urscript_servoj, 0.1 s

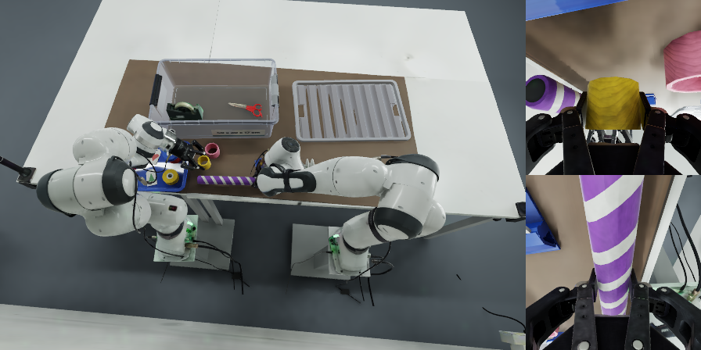R joints 23 -8 41 -149 44 156 116, 203 52 57, -4 37 -93, -100 -4 3, 38. L joints -8 -23 14 -165 -46 113 -41, 270 287 66, -17 -75 -64, 98 -19 -3, 54. Camera -240 -4 1171, 39 2 -92, 7 -100 1
servoj([0.4048, -0.1411, 0.7186, -2.5974, 0.7595, 2.7270, 2.0276]) # right
rq_move(146) # right
servoj([-0.1340, -0.3995, 0.2489, -2.8738, -0.7970, 1.9717, -0.7168]) # left
rq_move(98) # left

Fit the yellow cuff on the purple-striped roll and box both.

servoj([0.3965, -0.4310, 0.5711, -2.6884, 0.8083, 2.4889, 1.9025]) # right
rq_move(255) # right
servoj([-0.1565, -0.5678, 0.1820, -2.7893, -0.7851, 1.8619, -0.8885]) # left
rq_move(212) # left
